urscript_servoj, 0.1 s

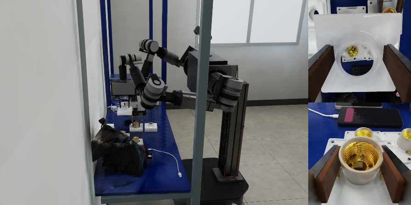R joints -147 -115 -75 97 103 51 -154, 460 94 89, -1 86 -52, 100 1 0, 33. L joints -14 83 156 77 78 108 18, 529 142 235, -1 -18 -98, -100 7 0, 45. Camera 526 1773 847, -10 -93 -34, -99 11 0
servoj([-2.5665, -2.0000, -1.3123, 1.6905, 1.7894, 0.8960, -2.6872]) # right
rq_move(142) # right
servoj([-0.2390, 1.4442, 2.7211, 1.3370, 1.3598, 1.8928, 0.3185]) # left
rq_move(101) # left

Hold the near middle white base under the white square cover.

servoj([-2.5696, -1.9980, -1.3350, 1.6866, 1.7812, 0.9161, -2.6808]) # right
rq_move(255) # right
rq_move(255) # left
